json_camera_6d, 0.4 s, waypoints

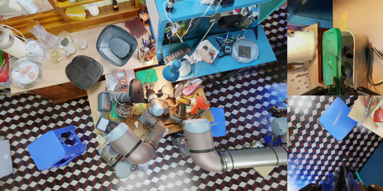R 777 103 992, 11 -6 99, -72 -70 3, 30. L 19 -92 1332, -26 -65 71, 12 71 69, 6. Camera 1395, 0 -17 -98
{"right": {"position": [0.777, 0.103, 0.992], "rotation": [-0.689, 0.714, 0.121, -0.717, -0.697, 0.033], "gripper": 0.030}, "left": {"position": [0.019, -0.092, 1.332], "rotation": [0.957, -0.266, 0.112, 0.118, 0.714, 0.690], "gripper": 0.006}}

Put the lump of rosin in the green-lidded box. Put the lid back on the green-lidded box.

{"right": {"position": [0.777, 0.103, 0.992], "rotation": [-0.690, 0.714, 0.121, -0.716, -0.698, 0.034], "gripper": 0.031}, "left": {"position": [0.019, -0.082, 1.344], "rotation": [0.958, -0.262, 0.116, 0.128, 0.753, 0.646], "gripper": 0.000}}
